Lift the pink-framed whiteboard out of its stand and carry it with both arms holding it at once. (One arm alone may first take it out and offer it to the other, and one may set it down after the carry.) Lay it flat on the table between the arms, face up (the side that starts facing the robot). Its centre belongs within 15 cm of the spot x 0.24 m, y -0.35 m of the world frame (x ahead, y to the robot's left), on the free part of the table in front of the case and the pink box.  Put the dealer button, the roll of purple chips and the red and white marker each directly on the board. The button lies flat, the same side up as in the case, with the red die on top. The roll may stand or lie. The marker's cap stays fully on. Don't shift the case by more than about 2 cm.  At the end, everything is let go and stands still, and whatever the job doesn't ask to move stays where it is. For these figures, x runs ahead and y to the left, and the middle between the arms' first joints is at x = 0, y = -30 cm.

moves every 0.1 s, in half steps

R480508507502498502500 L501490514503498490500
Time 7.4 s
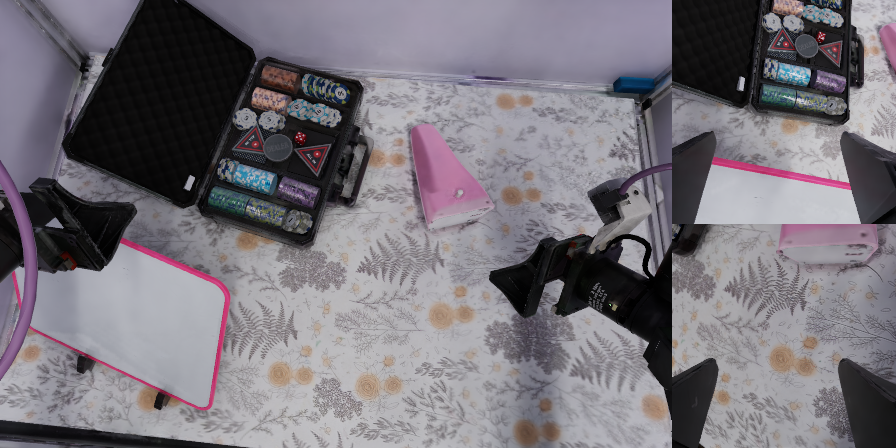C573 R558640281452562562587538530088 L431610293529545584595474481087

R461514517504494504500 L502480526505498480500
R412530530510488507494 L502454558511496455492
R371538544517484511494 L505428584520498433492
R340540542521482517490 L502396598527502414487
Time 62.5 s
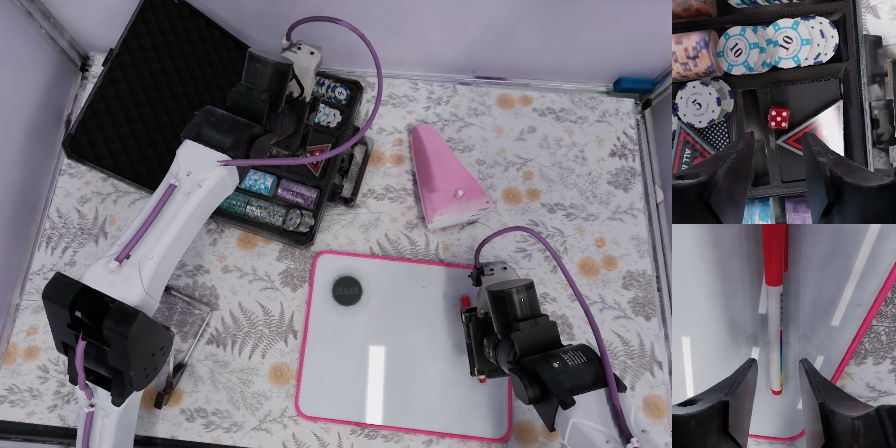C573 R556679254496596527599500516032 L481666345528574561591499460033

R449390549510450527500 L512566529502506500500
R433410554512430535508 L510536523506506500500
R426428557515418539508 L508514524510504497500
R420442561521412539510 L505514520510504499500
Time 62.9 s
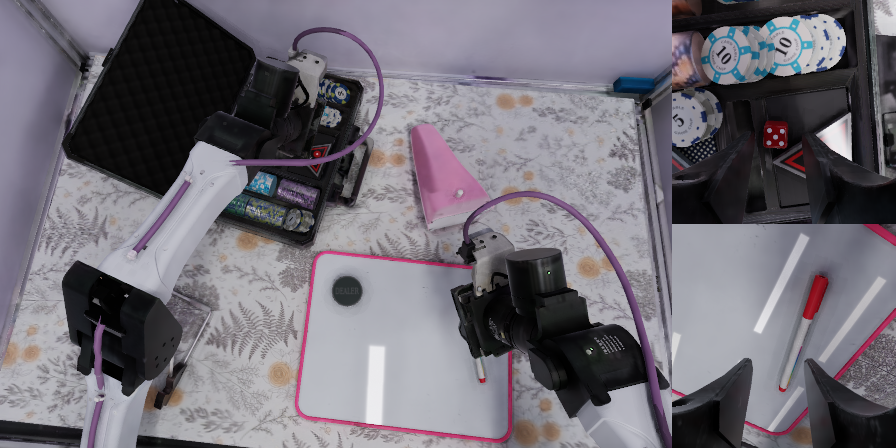C573 R548665264474592531590511543040 L482672346529574561591499459033

R416446568527408540500 L503520514506504500500
R416444572537408542507 L501520510
R417440578545408545500 L501512512
R419440579553414547507 L501510512
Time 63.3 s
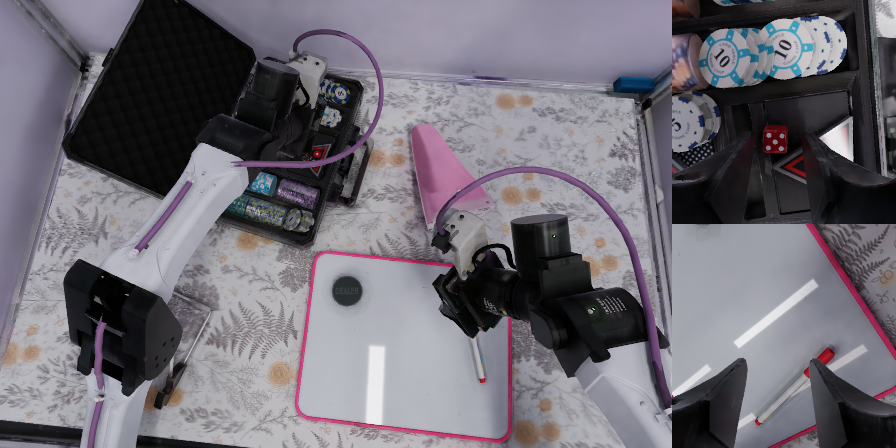C573 R539661274448582526563516576047 L482673347529574561591499459033

R421438581559416546500 L501512510
R432442569553432541500 L501512508
R443446556546444535500 L498514506
R458454539534464528500 L496516502
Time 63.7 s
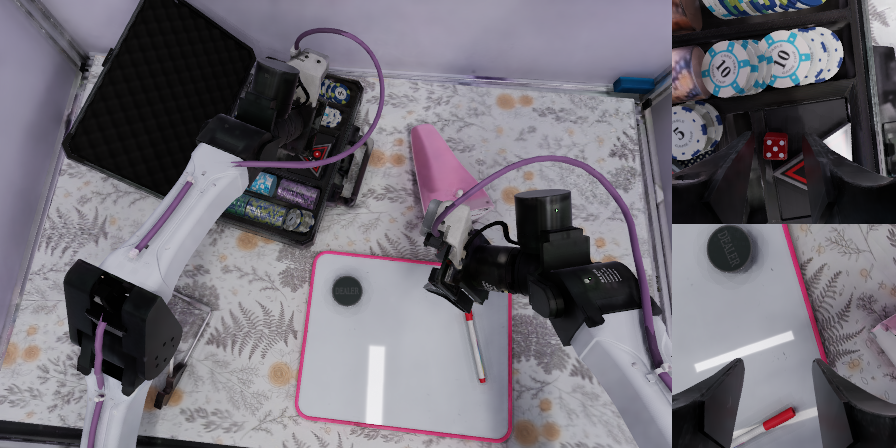C573 R532657282430568522537507593051 L483672348530572563590499457033

R469462524523476521500 L496518500
R477468518515486515500 L496518498
R481472515511490513500 L498514496
R483474513509492513500 L498508498
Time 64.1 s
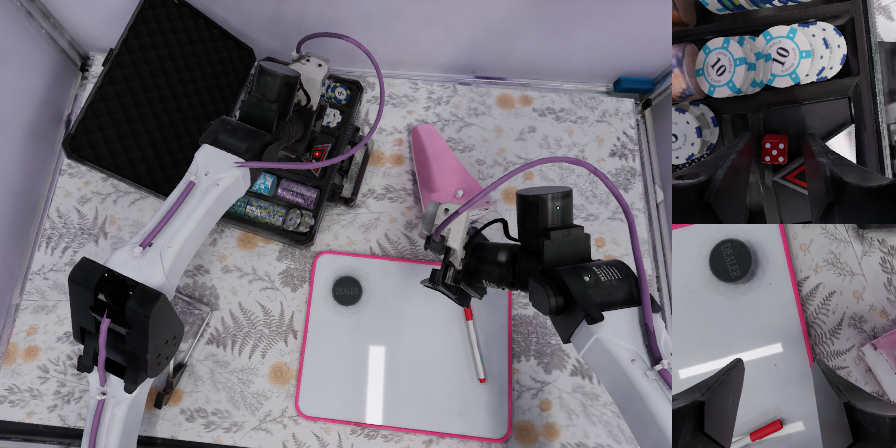C573 R531656283427565522532503595051 L483674348530573562590500457033

R485474513507492512500
R487478513507494510500
R491484511505496508500
R496494502 L500496500
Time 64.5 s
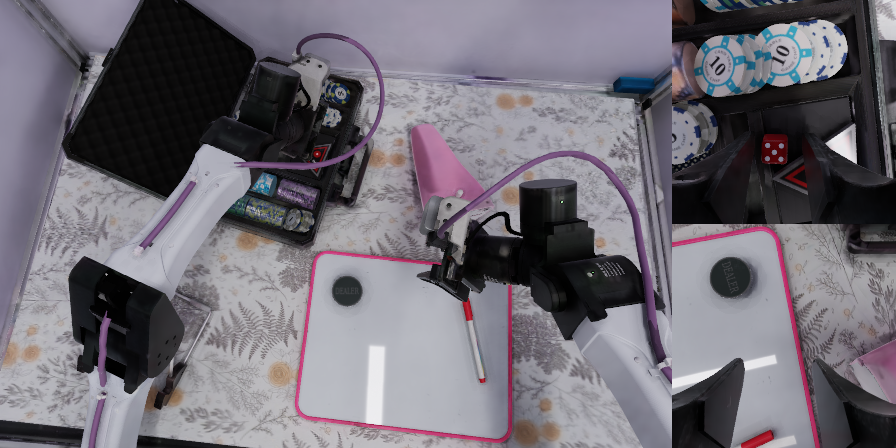C573 R529653285423560522528501596051 L483674348530573561590500457033

hold
L500496500
hold
hold
L500496500
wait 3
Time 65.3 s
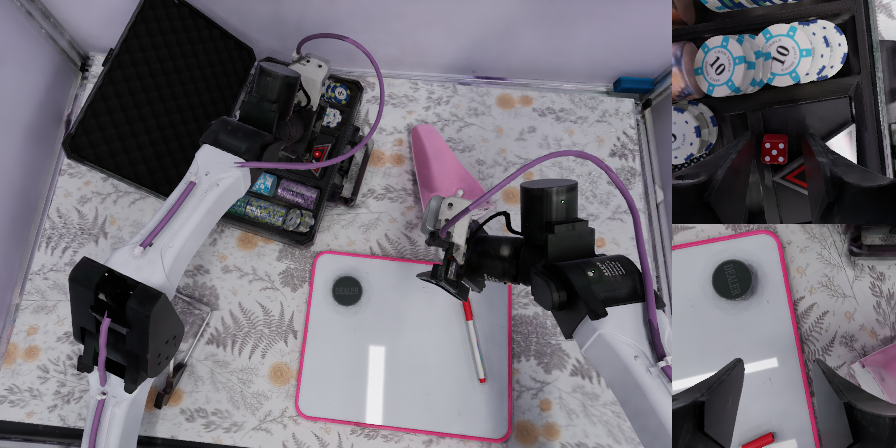C573 R528652285423559522528501596051 L483674348530573561590500457033

L500496500500500500467
L500496500500500500467
L500496500500500500479
L500496500500500500485
